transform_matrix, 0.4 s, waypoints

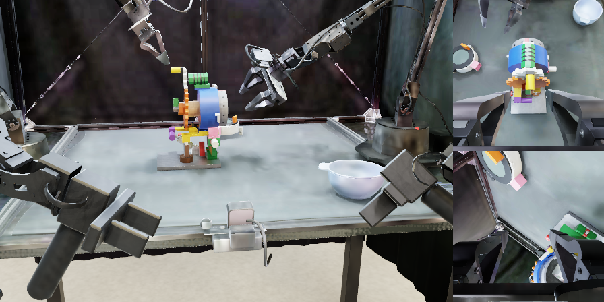R 161 -97 146, 32 73 -60, -80 -12 -58, 55. L 65 123 262, 0 -58 -81, -100 -1 0, 44. Camera -1022 106 369, 95 -11 -30, -12 -99 0
right matrix: 0.501 -0.804 0.320 0.161 -0.668 -0.125 0.733 -0.097 -0.550 -0.581 -0.600 0.146; gripper: 0.055
left matrix: 0.010 -1.000 0.004 0.065 -0.811 -0.010 -0.585 0.123 0.585 0.003 -0.811 0.262; gripper: 0.044

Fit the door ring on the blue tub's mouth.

right matrix: 0.621 -0.702 0.349 0.212 -0.770 -0.462 0.441 -0.093 -0.148 -0.542 -0.827 0.140
left matrix: 0.010 -1.000 0.005 0.065 -0.811 -0.011 -0.585 0.123 0.585 0.002 -0.811 0.262
